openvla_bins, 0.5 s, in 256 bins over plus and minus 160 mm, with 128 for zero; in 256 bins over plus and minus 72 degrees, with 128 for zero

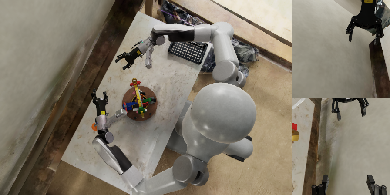R -143 -191 1143, -81 56 18, -46 -42 -78, 69. L -256 -25 1102, -15 -93 33, 58 18 80, 68. Camera 1434, 0 -13 -99

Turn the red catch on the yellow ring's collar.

done
